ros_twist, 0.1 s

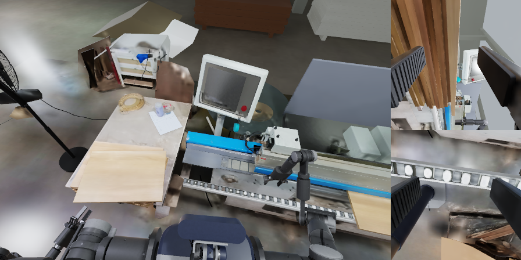R 467 -420 165, 0 3 -100, -1 -100 -3, 74. L 222 657 145, 95 -32 0, 0 1 100, 59. Camera -54 42 1288, 63 3 -78, 8 -100 2

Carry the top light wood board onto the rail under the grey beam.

right_twist: {linear: {x: 0.000, y: 0.000, z: 0.000}, angular: {x: 0.00, y: 0.00, z: 0.00}}
right_gripper: {position: 0.057}
left_twist: {linear: {x: 0.060, y: -0.018, z: 0.000}, angular: {x: 0.00, y: 0.00, z: 0.00}}
left_gripper: {position: 0.060}
